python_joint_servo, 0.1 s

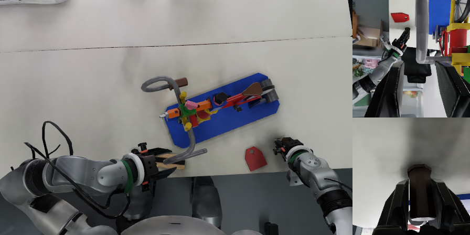R joints -27 -98 55 -7 -91 -20 -7, 241 -294 17, 47 12 -88, -26 96 -1, 21. L joints -79 71 -27 -40 46 -68 -23, 177 14 216, 22 -70 -68, 95 31 -2, 30. Camera 176 -7 862, 15 2 -99, 3 -100 -1
right.servo_j([-0.464, -1.711, 0.963, -0.117, -1.591, -0.344, -0.127])
right.gripper.move(0.021)
left.servo_j([-1.376, 1.238, -0.473, -0.691, 0.795, -1.179, -0.395])
left.gripper.move(0.030)

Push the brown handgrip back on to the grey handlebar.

right.gripper.move(0.000)
left.servo_j([-1.352, 1.215, -0.474, -0.704, 0.824, -1.159, -0.405])
left.gripper.move(0.029)
